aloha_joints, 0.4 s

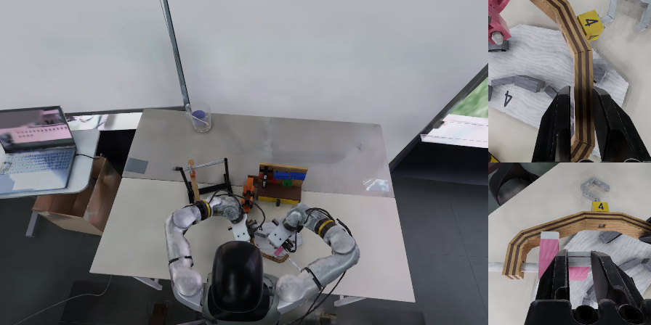R joints -92 -76 106 -7 33 -31 66, 187 -114 110, -35 39 -85, 66 74 7, 15. L joints -92 34 -103 19 -23 -36 -50, 218 -28 74, -34 -45 -82, -35 88 -33, 14. Camera -90 -17 1136, 51 2 -86, 4 -100 0
[-1.601, 0.596, -1.803, 0.331, -0.410, -0.636, -0.868, 0.17, -1.602, -1.324, 1.851, -0.115, 0.584, -0.546, 1.157, 0.19]

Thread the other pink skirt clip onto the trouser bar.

[-1.601, 0.596, -1.803, 0.331, -0.410, -0.636, -0.869, 0.00, -1.593, -1.321, 1.853, -0.113, 0.587, -0.552, 1.160, 0.00]
